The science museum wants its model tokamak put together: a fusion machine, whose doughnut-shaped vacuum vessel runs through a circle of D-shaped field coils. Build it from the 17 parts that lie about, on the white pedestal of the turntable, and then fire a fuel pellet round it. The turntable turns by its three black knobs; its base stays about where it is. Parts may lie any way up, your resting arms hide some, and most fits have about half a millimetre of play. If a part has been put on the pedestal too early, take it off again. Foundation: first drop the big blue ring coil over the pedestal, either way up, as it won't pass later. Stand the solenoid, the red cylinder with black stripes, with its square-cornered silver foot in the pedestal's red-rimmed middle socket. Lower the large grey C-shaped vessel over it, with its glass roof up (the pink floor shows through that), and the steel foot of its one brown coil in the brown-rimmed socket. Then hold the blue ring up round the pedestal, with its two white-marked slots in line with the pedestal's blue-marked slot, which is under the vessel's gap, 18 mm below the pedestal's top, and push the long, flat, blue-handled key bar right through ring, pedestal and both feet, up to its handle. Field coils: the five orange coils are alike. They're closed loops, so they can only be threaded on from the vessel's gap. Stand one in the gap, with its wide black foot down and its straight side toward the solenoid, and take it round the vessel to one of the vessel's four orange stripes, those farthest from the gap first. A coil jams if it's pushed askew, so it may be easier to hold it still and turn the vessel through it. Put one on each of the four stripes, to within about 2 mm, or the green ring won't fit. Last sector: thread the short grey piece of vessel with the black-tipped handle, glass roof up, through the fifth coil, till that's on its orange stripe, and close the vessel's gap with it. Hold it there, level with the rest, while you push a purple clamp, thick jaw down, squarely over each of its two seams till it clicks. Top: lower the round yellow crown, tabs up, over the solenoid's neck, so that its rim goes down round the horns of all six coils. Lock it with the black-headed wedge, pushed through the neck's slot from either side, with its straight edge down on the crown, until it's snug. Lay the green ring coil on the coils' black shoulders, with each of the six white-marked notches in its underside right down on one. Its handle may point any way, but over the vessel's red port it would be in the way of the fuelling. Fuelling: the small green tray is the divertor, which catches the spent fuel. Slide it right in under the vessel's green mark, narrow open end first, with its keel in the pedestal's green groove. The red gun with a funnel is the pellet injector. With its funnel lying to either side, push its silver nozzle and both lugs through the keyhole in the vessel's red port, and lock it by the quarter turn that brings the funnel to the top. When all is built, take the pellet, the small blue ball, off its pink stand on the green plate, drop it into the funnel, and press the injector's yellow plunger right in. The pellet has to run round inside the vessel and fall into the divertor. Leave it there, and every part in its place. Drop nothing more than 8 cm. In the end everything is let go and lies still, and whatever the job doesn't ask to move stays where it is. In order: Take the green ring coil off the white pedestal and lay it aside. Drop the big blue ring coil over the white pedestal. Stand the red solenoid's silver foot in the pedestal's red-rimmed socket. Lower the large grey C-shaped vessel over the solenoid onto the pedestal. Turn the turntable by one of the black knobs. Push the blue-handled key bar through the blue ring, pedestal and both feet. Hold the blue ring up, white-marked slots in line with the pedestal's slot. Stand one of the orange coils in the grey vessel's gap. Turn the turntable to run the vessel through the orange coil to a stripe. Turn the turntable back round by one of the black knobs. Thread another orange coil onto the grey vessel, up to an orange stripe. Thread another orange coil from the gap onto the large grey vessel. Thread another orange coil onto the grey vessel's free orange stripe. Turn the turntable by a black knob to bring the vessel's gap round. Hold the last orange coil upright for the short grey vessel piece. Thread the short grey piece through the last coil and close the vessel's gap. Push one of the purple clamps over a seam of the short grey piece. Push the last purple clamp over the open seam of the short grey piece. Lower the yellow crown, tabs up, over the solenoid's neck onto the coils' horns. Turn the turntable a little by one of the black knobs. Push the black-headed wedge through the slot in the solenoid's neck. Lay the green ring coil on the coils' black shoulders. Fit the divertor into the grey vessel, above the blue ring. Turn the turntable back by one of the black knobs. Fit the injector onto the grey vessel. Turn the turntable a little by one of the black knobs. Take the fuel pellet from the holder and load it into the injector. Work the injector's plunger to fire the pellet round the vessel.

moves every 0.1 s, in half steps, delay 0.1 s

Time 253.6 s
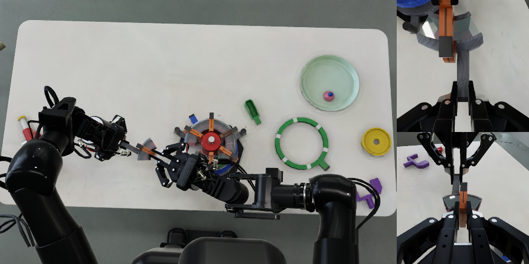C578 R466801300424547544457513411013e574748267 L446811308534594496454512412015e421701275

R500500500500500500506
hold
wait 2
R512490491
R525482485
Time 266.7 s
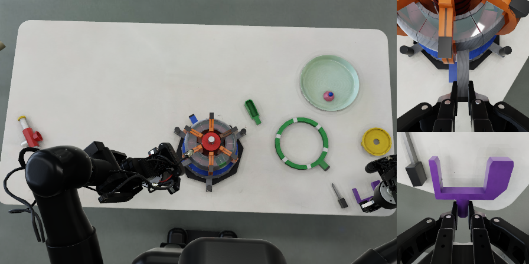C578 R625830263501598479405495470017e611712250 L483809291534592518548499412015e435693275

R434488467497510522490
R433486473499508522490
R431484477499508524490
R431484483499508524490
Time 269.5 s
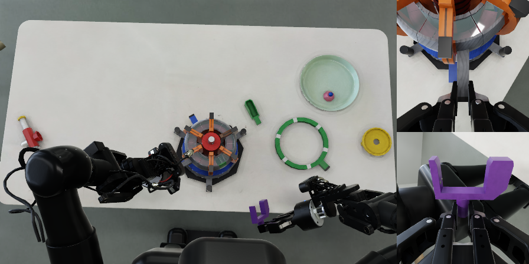C578 R539815250423560478446421472017e613722248 L483809291534592518548499412015e435693275

R420494500497506524490
R450496498499504516490
R452494498499506514490e498536494
R436488505497510520490e498548490
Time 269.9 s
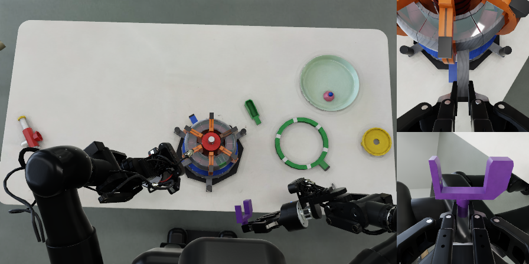C578 R529814250416551481454415474017e611728250 L483809291534592518548499412015e435693275

R426484504495510524490
R426482508497514524490
R426480510497516526490
R440482507495514522490
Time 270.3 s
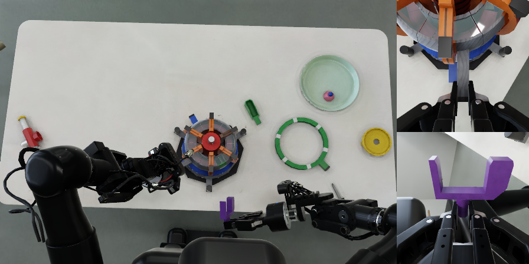C578 R513810252407535489468408479017e609739249 L483809291534592518548499412015e435693275

R443480513495516522490e491552478
R437474521495522524490e491560470
R457482512495516516490
R463484514495518516490
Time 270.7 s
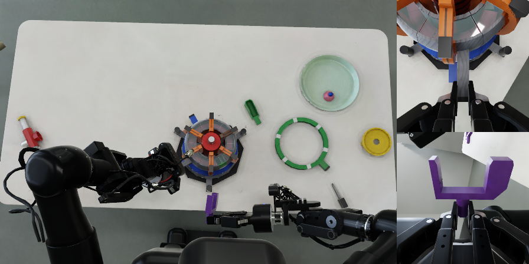C578 R504807255403522499478404485017e607747246 L483809291534592518548499412015e435693275

R455478530493526522490
R454478532491530524490
R460480534491530522490e482560451
R468486538489530521490e479560445
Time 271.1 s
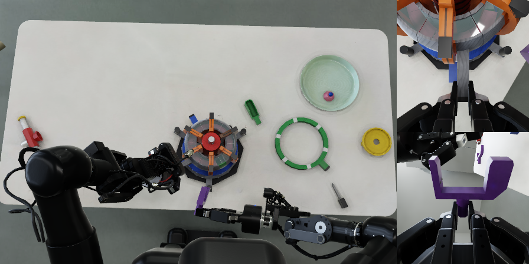C578 R495802262402507518492401493017e603757241 L483809291534592518548499412015e435693275

R474494545487534521490
R476506541491522512490
R477512529496508504490
R481512527e475524487
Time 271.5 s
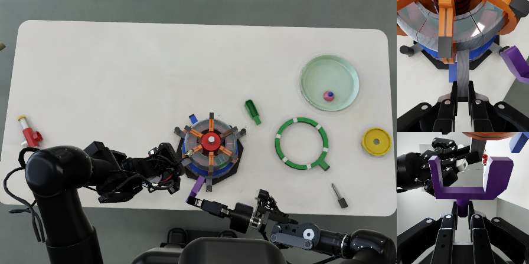C578 R491803269406501533499400499017e599765235 L483809291534592518548499412015e435693275

R483510523e479524483
R487508521498504504490
R489506515
R490504510
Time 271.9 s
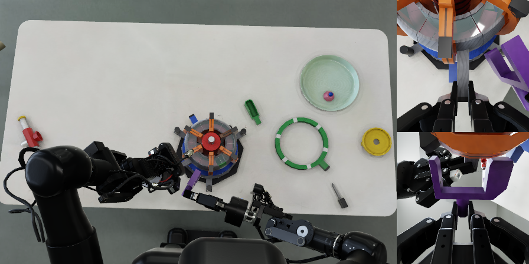C578 R488806274406500534500400500017e595769233 L483809291534592518548499412015e435693275

R491502512
R491502514e485516483
R491502514e485518479
R494502510
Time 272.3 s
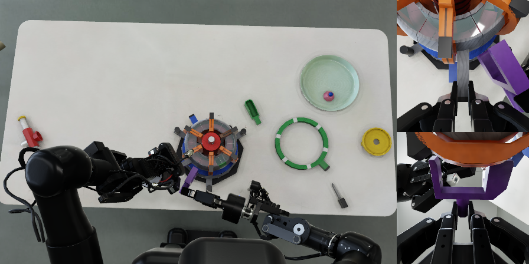C578 R486807276406500534500400499017e593771232 L483809291534592518548499412015e435693275

R496500502
hold
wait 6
R500500502500502500490
R502502502498504500490
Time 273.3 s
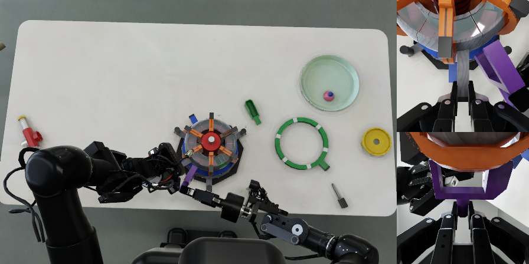C578 R486807276406499535501400500017e592772231 L483809291534592518548499412015e435693275

R502504502
R502506504500504500490
R502504504e495508482
Re497508484
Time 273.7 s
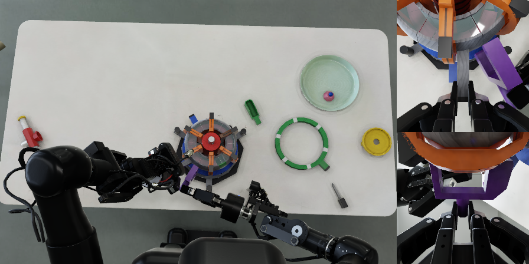C578 R486807277407499536500400500017e591772230 L483809291534592518548499412015e435693275

hold
hold
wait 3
R502500506
R506500510
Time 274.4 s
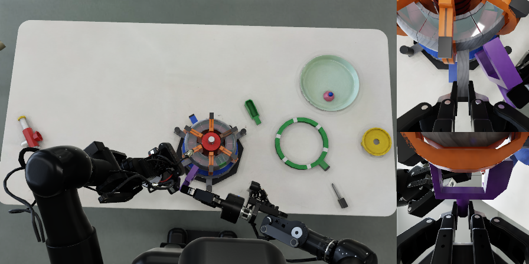C578 R487808277407500537500400500017e591773229 L483809291534592518548499412015e435693275

R504498510
R506498510
R509500512e498504490
R508502510e495506484
